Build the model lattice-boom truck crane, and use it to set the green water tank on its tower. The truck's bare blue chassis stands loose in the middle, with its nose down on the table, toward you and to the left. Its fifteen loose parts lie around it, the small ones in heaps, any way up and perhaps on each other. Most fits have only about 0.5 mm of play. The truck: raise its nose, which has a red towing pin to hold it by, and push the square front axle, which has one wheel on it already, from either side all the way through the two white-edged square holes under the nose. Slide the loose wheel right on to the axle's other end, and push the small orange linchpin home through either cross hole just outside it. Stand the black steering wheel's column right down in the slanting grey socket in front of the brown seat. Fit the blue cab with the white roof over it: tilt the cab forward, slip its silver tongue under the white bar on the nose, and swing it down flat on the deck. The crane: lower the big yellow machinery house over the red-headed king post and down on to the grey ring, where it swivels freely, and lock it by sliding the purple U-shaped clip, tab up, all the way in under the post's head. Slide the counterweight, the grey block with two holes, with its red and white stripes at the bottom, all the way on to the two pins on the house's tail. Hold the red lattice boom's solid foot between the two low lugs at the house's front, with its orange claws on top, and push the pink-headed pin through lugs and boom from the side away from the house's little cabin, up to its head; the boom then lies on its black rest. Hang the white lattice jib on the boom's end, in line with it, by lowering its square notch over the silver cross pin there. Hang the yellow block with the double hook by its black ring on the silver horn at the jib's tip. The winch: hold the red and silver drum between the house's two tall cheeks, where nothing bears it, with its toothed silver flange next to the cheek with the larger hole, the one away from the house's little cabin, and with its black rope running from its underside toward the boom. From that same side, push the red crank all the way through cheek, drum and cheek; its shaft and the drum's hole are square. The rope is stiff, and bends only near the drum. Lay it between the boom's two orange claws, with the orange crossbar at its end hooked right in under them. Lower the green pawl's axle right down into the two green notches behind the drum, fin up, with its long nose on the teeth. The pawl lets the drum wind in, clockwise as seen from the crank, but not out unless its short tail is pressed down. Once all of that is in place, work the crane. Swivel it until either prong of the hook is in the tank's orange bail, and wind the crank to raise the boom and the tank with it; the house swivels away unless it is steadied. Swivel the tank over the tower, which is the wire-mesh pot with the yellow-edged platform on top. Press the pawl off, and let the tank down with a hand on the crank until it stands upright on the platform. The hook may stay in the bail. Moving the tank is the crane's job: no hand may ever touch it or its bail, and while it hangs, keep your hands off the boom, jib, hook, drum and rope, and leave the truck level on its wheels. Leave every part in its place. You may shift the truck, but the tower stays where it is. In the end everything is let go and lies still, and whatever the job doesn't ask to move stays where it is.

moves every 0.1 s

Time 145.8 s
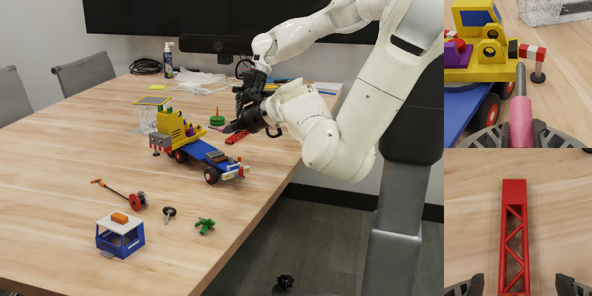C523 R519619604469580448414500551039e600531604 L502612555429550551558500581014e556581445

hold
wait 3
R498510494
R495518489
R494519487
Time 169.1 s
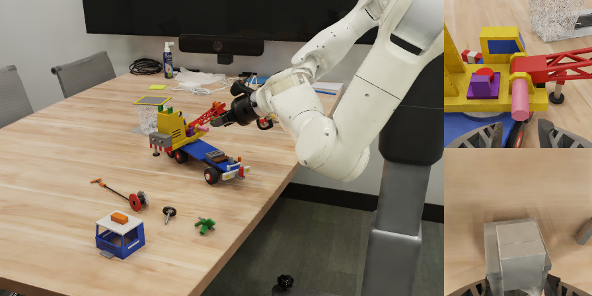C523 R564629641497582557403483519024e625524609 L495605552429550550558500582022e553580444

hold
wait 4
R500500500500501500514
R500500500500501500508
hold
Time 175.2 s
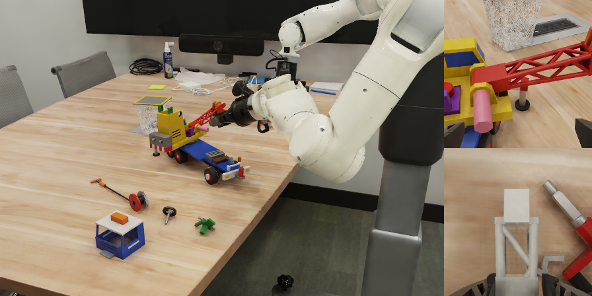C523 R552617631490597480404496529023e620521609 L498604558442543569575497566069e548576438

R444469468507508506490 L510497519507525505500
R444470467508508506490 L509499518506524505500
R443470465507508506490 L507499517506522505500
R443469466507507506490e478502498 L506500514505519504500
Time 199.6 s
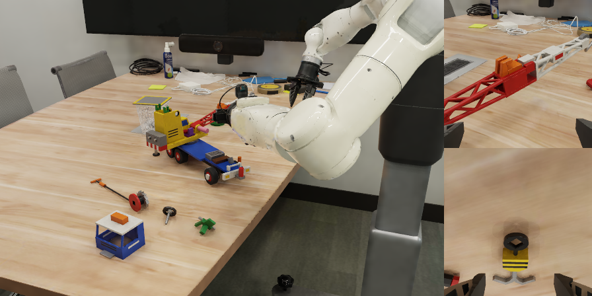C523 R567618639467586462575500434037e627524608 L508598554485525596599500515070e541565419

R493498492507503492500
R492495492504501497500
R496496497
hold
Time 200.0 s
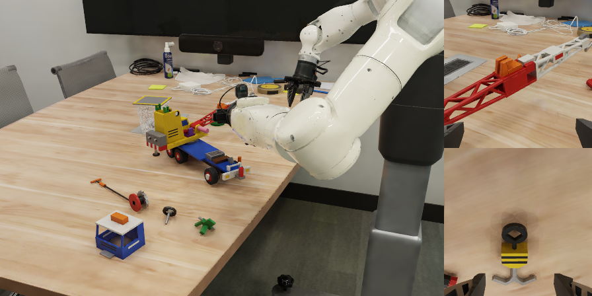C523 R565618637472591468574499433037e630522608 L508598554485525596599500515070e541565419

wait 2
R497511498
R494520495
R495522491
R498511496
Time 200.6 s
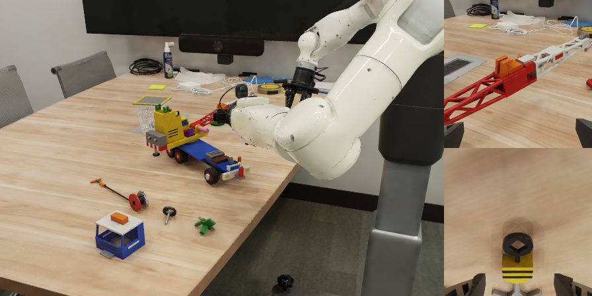C523 R563624635472591468574500433037e627524609 L508598554485525596599500515070e541565419

R499509497500501499500
R497511497
R497512495
R498508497
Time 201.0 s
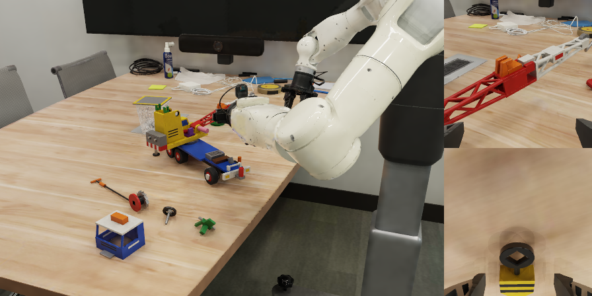C523 R563627634472591469573499432037e625525609 L508598554485525596599500515070e541565419

R498506497
R498506497
R498506497
R498505498
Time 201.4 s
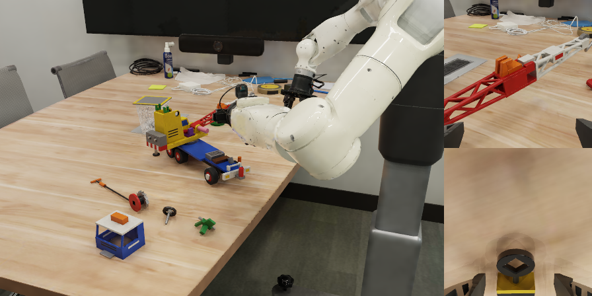C523 R562630633472591469573499432037e624526608 L508598554485525596599500515070e541565419

R498505498
R498506498
R499504499
R500502499500500500472
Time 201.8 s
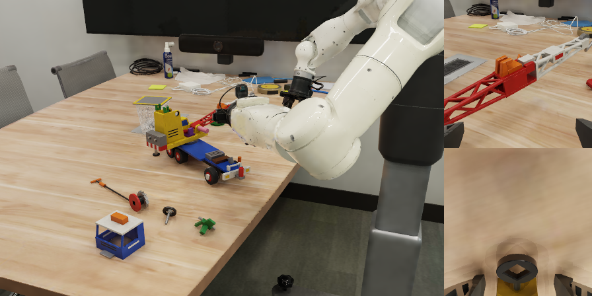C523 R561631633472591469573499432032e623526608 L508598554485525596599500515070e541565419

R500500499500500500472
R500500499500500500485
R501500500500500500489
R501501500500500500489
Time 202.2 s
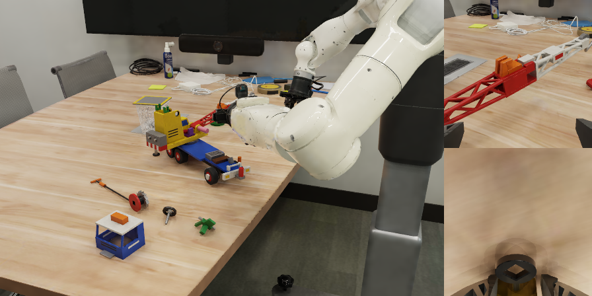C523 R561631633472591469573499432021e624526608 L508598554485525596599500515070e541565419

R500500500500500500489
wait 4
R500488500500502500490 L506499507
R499476500499504499490 L513498513
R494478498495513496490 L530496529
R488485496492522494490 L541496540
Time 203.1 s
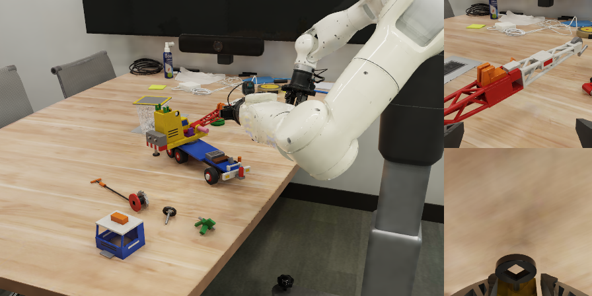C523 R561625633472591469562492422021e627523609 L515597562484526595599500517070e541568425

R489490495491524493490 L548494545
R490491496491525493490 L545494543
R489491495491526493490 L538495536e514517533
R489491496492525493490 L530498529e515514528
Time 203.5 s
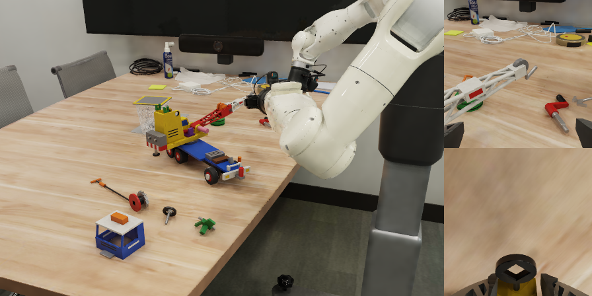C523 R557622631471590468525475407021e628523609 L531595578485525596599500515070e545574438

R489491496491525492490 L517499519
R488490496491525492490 L511499512
R488491495491525492490 L505501505
R487491494491525493490 L503502501
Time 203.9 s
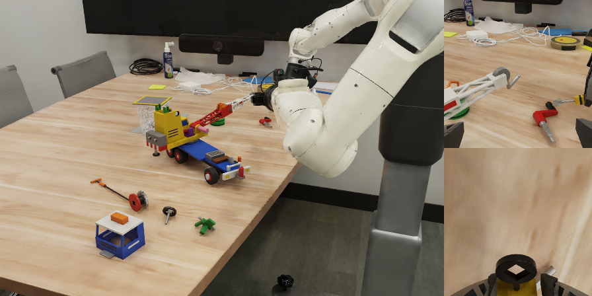C523 R553619629471590467484462409021e628522609 L535594583485525596599500515070e547576443

R488491496491525493490 L500502500
R490492496491525492490
R490492496491525492490
R490492495490525492490
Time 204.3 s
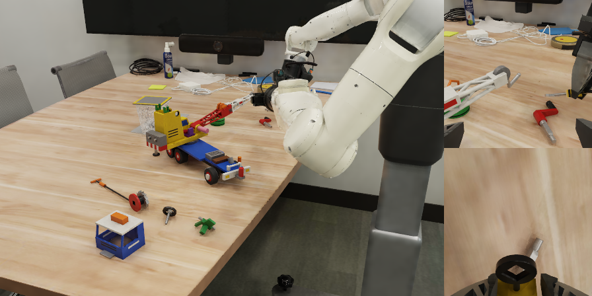C523 R550616628469589467447455428021e627522609 L535594583485525596599500515070e547576443

R490492495490525492490
R491492496491525490490
R490491495490526490490
R489491495490527490490
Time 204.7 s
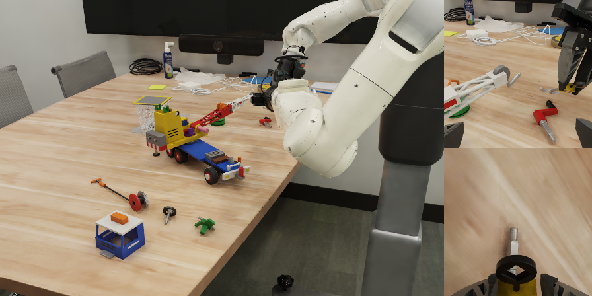C523 R546613627469589466419456460021e625518609 L535595583485525596599500515070e547576443

R490491495490527490490
R490491494490525491490
R490492494490525491490
R490493495490525491490
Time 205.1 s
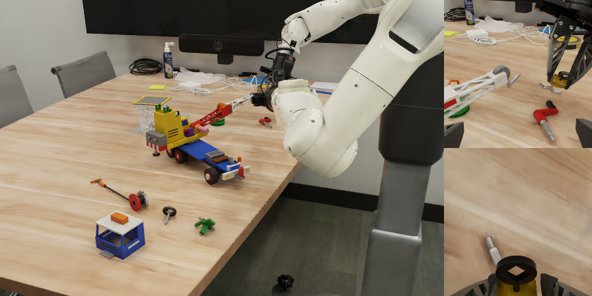C523 R543610625468588466406465497021e623517609 L535595583485525596599500515070e547576443

R490492495490524491490
R490492495490524491490
R489491496490525491490
R489491496490525491490
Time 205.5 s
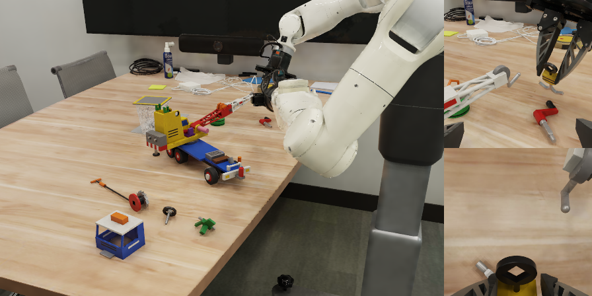C523 R540607623468588465409481537021e621516609 L535595583485525596599500515070e547576443

R489491496491524492490
R489492496491523492490
R490495494493515494490
R490499494496509497490
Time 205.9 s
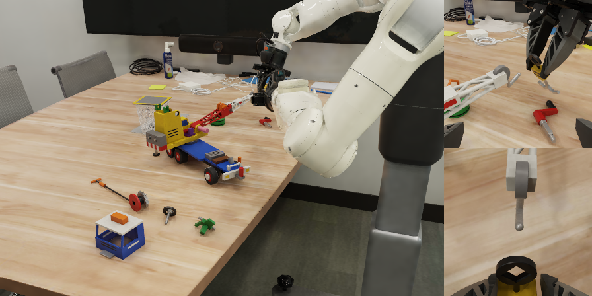C523 R536604622467587464425498566021e619516609 L535595583485525596599500515070e547576443

R493502495498505499490
R494503494
R495503495
R496502496
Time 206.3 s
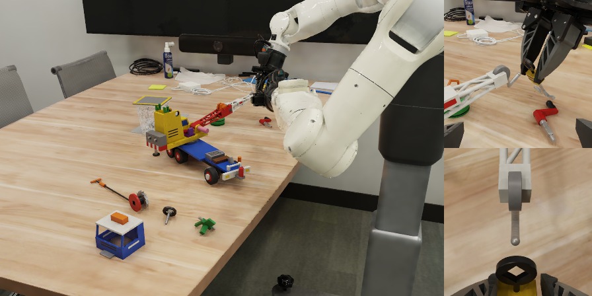C523 R534606620466587464427500568021e618516609 L535595583485525596599500515070e547576443

R498500498
R498500499
R498499499
R498499500
R498499500
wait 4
R498502498
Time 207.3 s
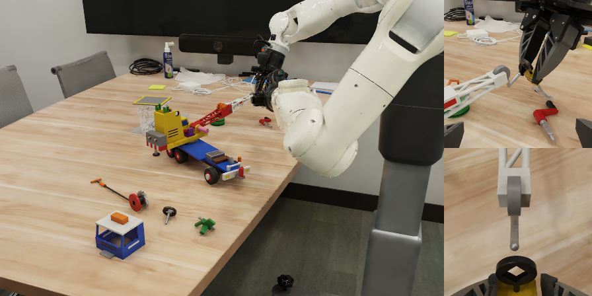C523 R533606620466587464427499568021e618516609 L535595583485525596599500515070e547576443

R497503497
R497504496
R497504496
R497504495
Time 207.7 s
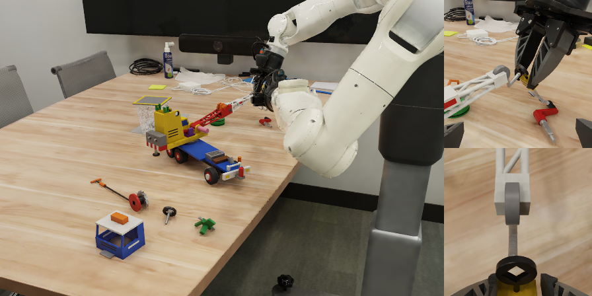C523 R532607618466587465427499569021e617516609 L535595583485525596599500515070e547576443

R497504495
R497504495500500501490
R497504495
R497503495496500504490
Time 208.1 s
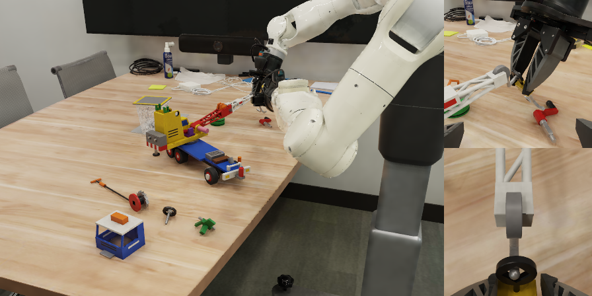C523 R530608616464586464427498569021e616517609 L535595583485525596599500515070e547576443

R497503495493499507490
R499504498492500507490
R499504498492500507490
R498504497492500508490
